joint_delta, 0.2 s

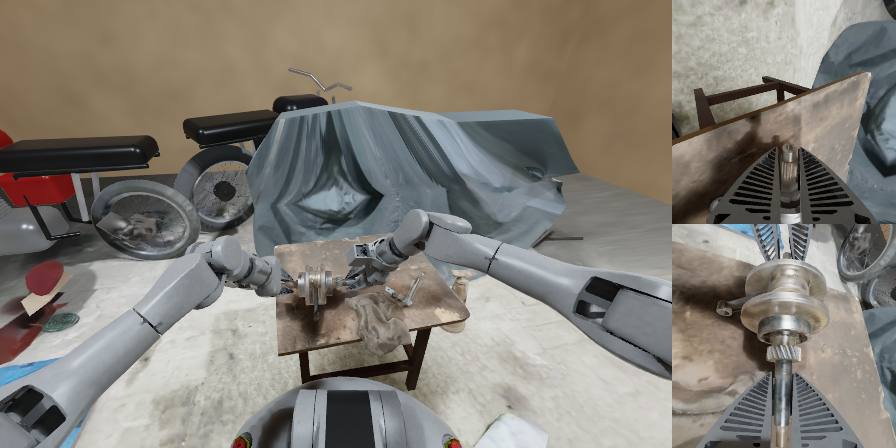R joints -20 -37 -62 -89 -9 -25 50, 499 -16 57, 38 44 -82, 88 9 46, 23. L joints 54 40 27 -106 -147 -27 56, 488 169 54, 58 -29 -76, 81 9 58, 23. Base. Camera -126 26 628, 86 0 -50, 1 -100 0

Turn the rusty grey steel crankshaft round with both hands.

R539526471563480562525490 L528516508446477423461490 B500500500
